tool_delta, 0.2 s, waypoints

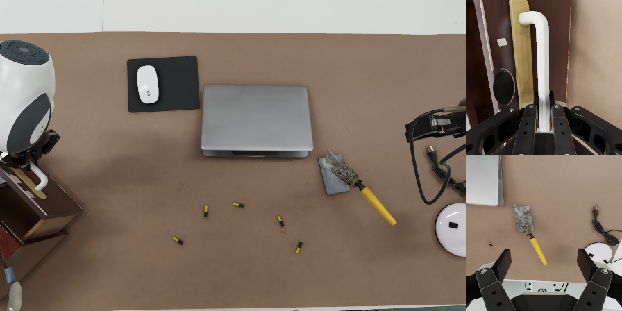R 387 555 109, 1 100 -6, 100 -1 9, 88. L -474 725 69, -44 78 -45, 55 63 55, 15. Camera 866, 2 99 12, 100 -2 0

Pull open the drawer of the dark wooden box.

L500532475499499499485
